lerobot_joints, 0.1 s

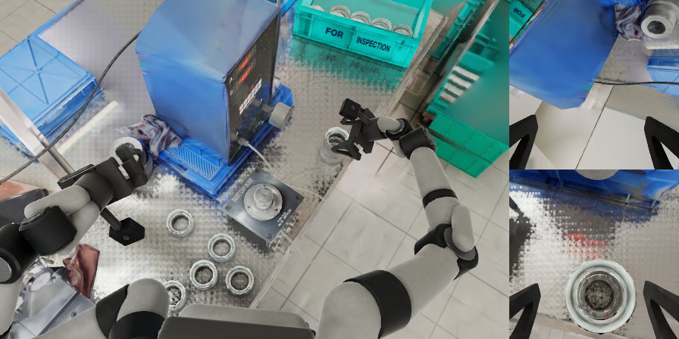R joints -48 43 -44 -66 25 4 -64, 566 -214 125, 20 67 -71, 96 -28 0, 88. L joints 41 74 126 -140 31 -35 -91, 281 238 446, 78 -4 -62, -29 86 -42, 89. Camera -38 -20 1115, 44 3 -90, 7 -100 1
{"right_j1.pos": -48.2, "right_j2.pos": 43.1, "right_j3.pos": -44.3, "right_j4.pos": -65.6, "right_j5.pos": 24.8, "right_j6.pos": 3.8, "right_j7.pos": -63.8, "right_grip.pos": 98, "left_j1.pos": 40.6, "left_j2.pos": 73.7, "left_j3.pos": 125.6, "left_j4.pos": -139.5, "left_j5.pos": 31.4, "left_j6.pos": -35.5, "left_j7.pos": -90.6, "left_grip.pos": 99}

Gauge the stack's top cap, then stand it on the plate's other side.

{"right_j1.pos": -48.6, "right_j2.pos": 41.6, "right_j3.pos": -43.1, "right_j4.pos": -63.4, "right_j5.pos": 24.0, "right_j6.pos": 4.2, "right_j7.pos": -64.4, "right_grip.pos": 100, "left_j1.pos": 40.6, "left_j2.pos": 73.7, "left_j3.pos": 125.6, "left_j4.pos": -139.5, "left_j5.pos": 31.4, "left_j6.pos": -35.5, "left_j7.pos": -90.6, "left_grip.pos": 99}
